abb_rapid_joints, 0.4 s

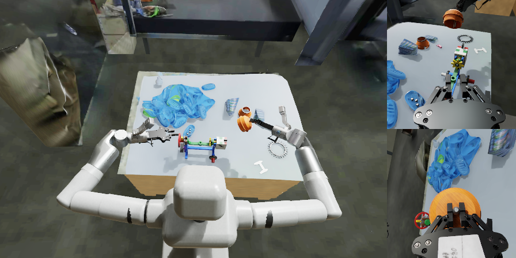R joints 45 79 -47 -90 130 43 6, 522 -304 278, 65 66 -39, 14 -60 -79, 10. L joints -55 79 63 -106 -74 2 -49, 411 141 308, 28 -94 -19, -96 -29 2, 15. Camera -122 19 1243, 51 1 -86, 3 -100 1
T_ROB_R: MoveAbsJ [45.2,79.4,-46.5,-89.8,130.1,43.1,6.0], vmax, fine, tool0;
T_ROB_R: g_MoveTo 9.7;
T_ROB_L: MoveAbsJ [-54.6,79.0,63.5,-105.8,-74.5,2.1,-49.1], vmax, fine, tool0;
T_ROB_L: g_MoveTo 14.6;

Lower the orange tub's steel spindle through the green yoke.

T_ROB_R: MoveAbsJ [40.5,78.6,-43.9,-96.1,139.8,37.4,2.4], vmax, fine, tool0;
T_ROB_R: g_MoveTo 0.0;
T_ROB_L: MoveAbsJ [-53.3,71.7,61.1,-101.7,-72.6,-0.5,-53.6], vmax, fine, tool0;
T_ROB_L: g_MoveTo 13.5;
